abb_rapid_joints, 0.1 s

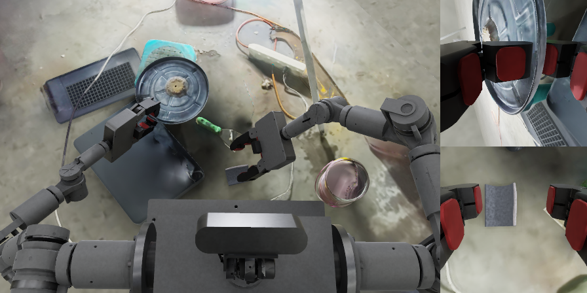R joints -15 91 -35 -50 136 40 -75, 375 -26 97, -9 47 -88, 98 20 1, 106. L joints -79 -49 128 -93 42 0 21, 583 284 153, 71 -49 -51, -39 33 -86, 0. Camera 3 46 1489, 30 0 -95, 1 -100 0
T_ROB_R: MoveAbsJ [-15.4,90.9,-35.5,-49.6,136.4,39.5,-75.3], vmax, fine, tool0;
T_ROB_R: g_MoveTo 106.0;
T_ROB_L: MoveAbsJ [-79.2,-49.5,127.8,-92.6,42.4,0.3,20.8], vmax, fine, tool0;
T_ROB_L: g_MoveTo 0.0;

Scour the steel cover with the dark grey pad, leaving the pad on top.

T_ROB_R: MoveAbsJ [-15.4,91.9,-35.9,-49.1,136.1,39.5,-74.5], vmax, fine, tool0;
